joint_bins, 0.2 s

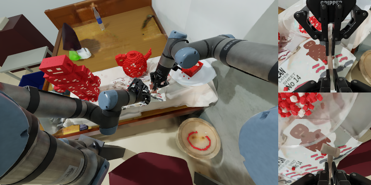R joints 117 -52 80 -101 -65 54, 455 106 54, -42 25 -87, -51 -86 0, 10. L joints -98 -103 -152 23 75 19, 404 138 56, 55 -35 -76, -53 -85 0, 10. Camera 121 27 654, 42 25 -88, 27 -95 -14

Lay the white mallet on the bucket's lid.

128 128 128 128 128 128 0 129 131 128 125 128 129 76
